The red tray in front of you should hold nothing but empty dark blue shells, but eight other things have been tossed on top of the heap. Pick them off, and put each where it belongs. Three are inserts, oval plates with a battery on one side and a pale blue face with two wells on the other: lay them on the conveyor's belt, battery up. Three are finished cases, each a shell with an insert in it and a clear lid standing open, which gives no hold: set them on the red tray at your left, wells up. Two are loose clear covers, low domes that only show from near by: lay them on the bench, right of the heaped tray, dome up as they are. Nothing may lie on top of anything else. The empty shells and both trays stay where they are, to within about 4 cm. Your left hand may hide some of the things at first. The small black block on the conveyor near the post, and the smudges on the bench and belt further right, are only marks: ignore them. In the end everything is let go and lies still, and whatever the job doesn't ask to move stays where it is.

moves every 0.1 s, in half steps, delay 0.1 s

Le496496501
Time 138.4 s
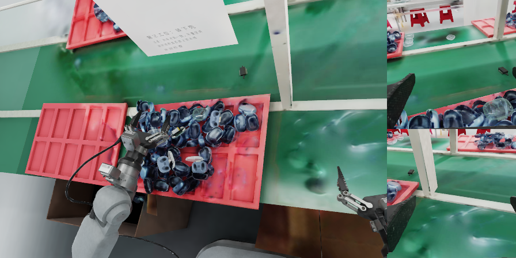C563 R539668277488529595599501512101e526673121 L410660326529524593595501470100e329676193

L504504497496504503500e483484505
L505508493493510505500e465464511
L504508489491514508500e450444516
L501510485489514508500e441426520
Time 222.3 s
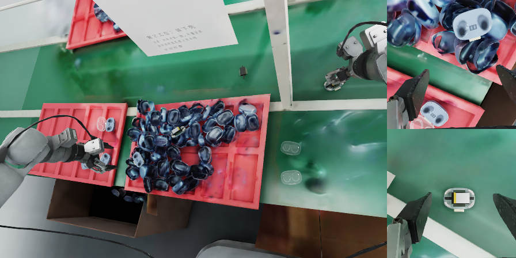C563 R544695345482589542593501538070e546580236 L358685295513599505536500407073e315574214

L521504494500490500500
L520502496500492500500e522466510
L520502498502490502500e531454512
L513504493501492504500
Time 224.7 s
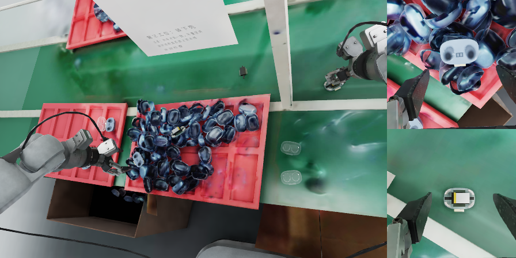C563 R544695345482589542593501538070e546580236 L368687294511599509553502415073e328559220

L513540506505498493500e515496526
L519554504503500493500e527494542
L506552499
L506544497
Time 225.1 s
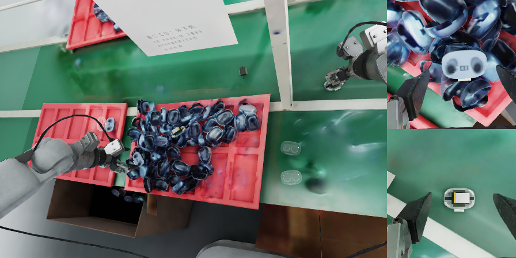C563 R544695345482589542593501538070e546580236 L370695295514598512553503416073e330559224

L509524502e520496527
L506514501e525488522
L498506500500500500469
L498504498500498500469
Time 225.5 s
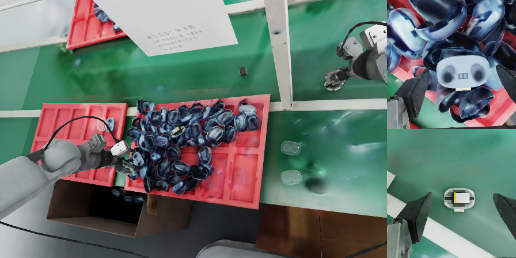C563 R544695345482589542593501538070e546580236 L371700296515598512553502415069e332559229

L500502500500500500477
L502500500500500500488
L502500498500500500488
L502500498500500500488
L502494498
L500488498
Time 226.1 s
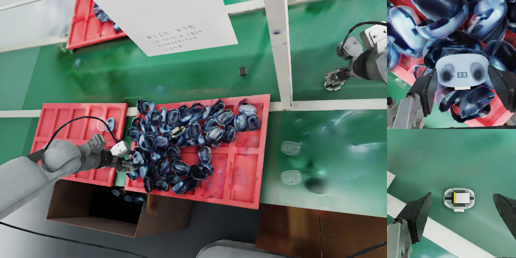C563 R544695345482589542593501538070e546580236 L371700296515598512554502416055e333558229

L500470498
L499456496e524462479
L500442498e531454473
L495438497
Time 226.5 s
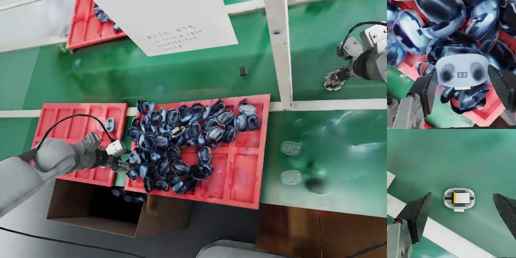C563 R544695345482589542593501538070e546580236 L371693295515598512554502416055e335555226

L498452498
L500468500
L502486498e517484495
L502494498e515488501
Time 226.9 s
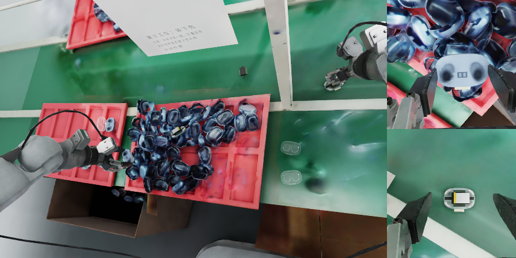C563 R544695345482589542593501538070e546580236 L370685295515598512554503416055e338550221

hold
L501500496
hold
hold
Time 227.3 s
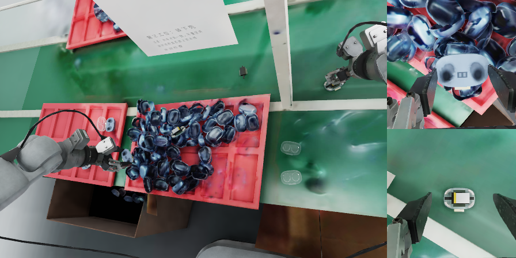C563 R544695345482589542593501538070e547580236 L370684295515598512554503416055e339548221

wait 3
R497496494498500502505 L506496501501502496490
R494492489497502507505 L513492502503502493490
R489484476496502513500 L525484501504502487490
R484480462496502519500 L537478501505504483490
R480474451494504524500 L549476503508506478490
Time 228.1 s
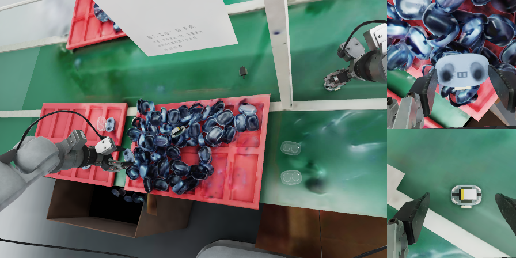C563 R541693342476588541593508537075e549579234 L374682295522597514552500415055e337549219

R477472443493504526500 L564476502509506474490
R474472442493504528500 L567480499509506472490
R474472442493504528500 L569484499509508472490
R474472440493504528500 L569486501509508472490
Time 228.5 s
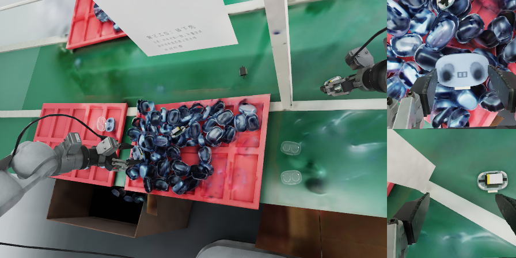C563 R535687329459583537590529533075e556576224 L388677295542589519547496412055e330554214

R474470442493504528500 L569486501509508472490
R474472442491504528500e519488462 L571484500509506472490
R474472442493504528500e515488464 L571486500509506472490
R478472441493504526500 L571486500509508472490
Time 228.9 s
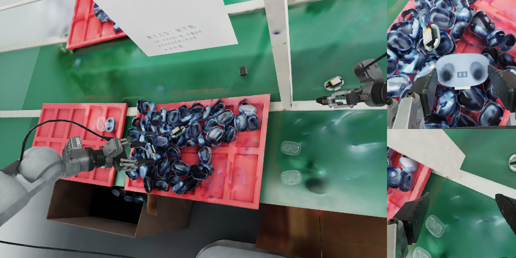C563 R529681317444575534582549529075e561575216 L403673296560577522541493409055e323562214

R478472439491504528500 L569486501509508474490
R471472445491504528500 L569486501509506474490
R467474447493504528500 L569486501509506472490
R457474456494504530500e504492481 L569486501509508472490
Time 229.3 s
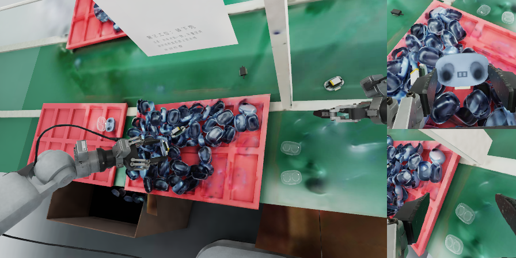C563 R525675307432566533573564524075e565575209 L415670296574564523536492407055e319570217

R450476461492504530500e496488493 L567488501509508474490
R443482468491502526500 L566488503509506474490
R438482475493504528500 L565488501507506474490
R436482476493504528500 L567488501507508474490
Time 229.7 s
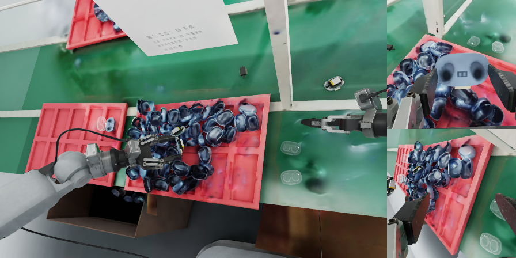C563 R514670301421551532559579518075e566575206 L429667295586546522529492404055e317579224

R434484474491502528500e498502509 L570488503509508472490
R432484477491502528500e493500516 L568490503509506472490
R434490474491502526500 L565492501507506474490
R436488474491502528500 L565492501508508476490
